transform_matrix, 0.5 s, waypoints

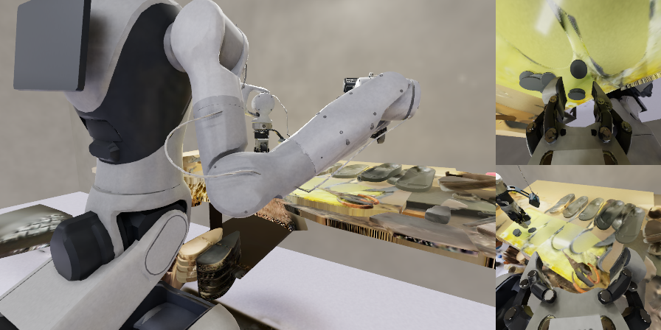R 352 -444 193, 88 37 -30, 37 -93 -5, 126. L 464 -84 52, 1 2 -100, -72 -69 -2, 48. Camera -410 -588 235, 83 54 -17, 54 -84 -1
right matrix: 0.296 0.372 0.880 0.352 0.070 -0.927 0.368 -0.444 0.953 -0.047 -0.301 0.193; gripper: 0.126
left matrix: 0.690 -0.724 0.005 0.464 -0.724 -0.690 0.018 -0.084 -0.009 -0.016 -1.000 0.052; gripper: 0.048

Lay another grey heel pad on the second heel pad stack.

left matrix: 0.377 -0.922 0.087 0.477 -0.925 -0.370 0.089 -0.058 -0.050 -0.114 -0.992 0.068; gripper: 0.049
